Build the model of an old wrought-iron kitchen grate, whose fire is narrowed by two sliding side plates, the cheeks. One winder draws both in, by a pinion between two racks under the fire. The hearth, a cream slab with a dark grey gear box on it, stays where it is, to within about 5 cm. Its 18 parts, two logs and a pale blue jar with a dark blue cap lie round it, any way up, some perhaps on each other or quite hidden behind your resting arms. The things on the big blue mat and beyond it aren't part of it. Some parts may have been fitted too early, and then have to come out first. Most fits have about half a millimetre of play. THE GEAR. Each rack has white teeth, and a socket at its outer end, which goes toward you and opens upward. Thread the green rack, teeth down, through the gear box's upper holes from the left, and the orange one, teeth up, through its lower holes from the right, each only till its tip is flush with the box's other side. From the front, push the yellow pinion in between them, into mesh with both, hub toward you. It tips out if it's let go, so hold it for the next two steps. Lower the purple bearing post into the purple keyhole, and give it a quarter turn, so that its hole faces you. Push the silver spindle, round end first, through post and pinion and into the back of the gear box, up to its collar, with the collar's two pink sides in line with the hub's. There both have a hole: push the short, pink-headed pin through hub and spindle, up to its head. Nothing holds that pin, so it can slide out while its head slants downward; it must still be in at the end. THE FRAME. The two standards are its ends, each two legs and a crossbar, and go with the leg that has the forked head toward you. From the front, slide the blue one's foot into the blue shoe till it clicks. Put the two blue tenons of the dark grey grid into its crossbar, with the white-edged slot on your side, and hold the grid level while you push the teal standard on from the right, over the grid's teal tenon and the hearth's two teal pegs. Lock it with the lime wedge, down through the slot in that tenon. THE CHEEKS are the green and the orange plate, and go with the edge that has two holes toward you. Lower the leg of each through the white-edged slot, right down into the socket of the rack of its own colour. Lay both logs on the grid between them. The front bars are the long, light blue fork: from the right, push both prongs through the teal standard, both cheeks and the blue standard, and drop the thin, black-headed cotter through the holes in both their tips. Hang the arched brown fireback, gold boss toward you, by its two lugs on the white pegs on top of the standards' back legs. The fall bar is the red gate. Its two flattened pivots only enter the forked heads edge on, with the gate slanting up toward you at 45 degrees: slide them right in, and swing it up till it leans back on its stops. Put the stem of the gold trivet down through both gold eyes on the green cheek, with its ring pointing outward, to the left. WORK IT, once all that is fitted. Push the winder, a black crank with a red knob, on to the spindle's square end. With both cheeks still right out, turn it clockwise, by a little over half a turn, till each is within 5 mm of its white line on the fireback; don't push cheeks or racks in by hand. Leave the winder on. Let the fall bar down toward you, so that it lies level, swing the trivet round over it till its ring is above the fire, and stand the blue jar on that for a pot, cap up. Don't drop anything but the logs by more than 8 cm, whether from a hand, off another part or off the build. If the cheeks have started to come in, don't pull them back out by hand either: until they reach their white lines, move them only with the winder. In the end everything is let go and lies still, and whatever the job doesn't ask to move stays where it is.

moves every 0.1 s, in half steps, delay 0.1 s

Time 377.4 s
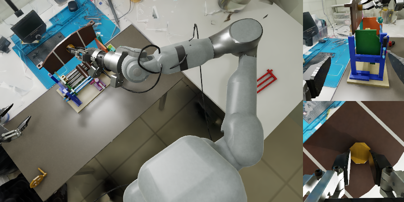C574 R423704358414529542451429449028e575674350 L382715302554518583584501445079e395669176

R502512501e502516501
R502516501e502518501
R502518501
R503514504
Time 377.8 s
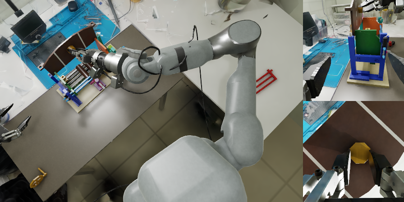C574 R423706358414529542451429449028e575676350 L382715302554518583584501445079e395669176

R503516504
R503520504
R503518504
R503516504
